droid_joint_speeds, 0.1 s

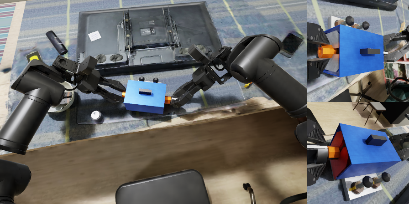R joints -56 -48 51 -96 -46 66 65, 435 -105 57, -22 70 -68, 81 -25 -52, 44. L joints -66 40 -67 -66 27 1 -82, 499 105 63, -18 -71 -68, -96 28 -3, 29. Camera 184 30 691, 38 -7 -92, -17 -98 0

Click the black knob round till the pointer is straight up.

[0.01, -0.01, -0.02, -0.03, -0.03, 0.03, -0.06, 0.45, 0.00, -0.02, 0.00, 0.05, -0.01, -0.06, -0.03, 0.61]
